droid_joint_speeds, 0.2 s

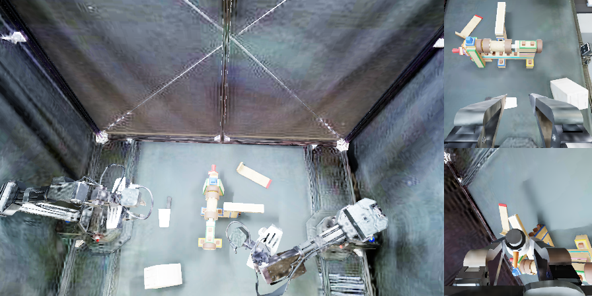R joints 27 4 -4 -31 110 52, -55 -152 260, 59 -11 -80, -68 46 -57, 34. L joints -2 -48 24 2 77 -2, 1 254 332, 1 -59 -81, -100 0 -1, 29. Camera -220 6 1246, 44 0 -90, 3 -100 2

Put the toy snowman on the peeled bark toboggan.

[-0.78, 0.14, -0.24, 0.29, 0.01, -0.69, 1.00, 0.00, 0.00, 0.00, 0.00, 0.00, 0.00, 0.51]
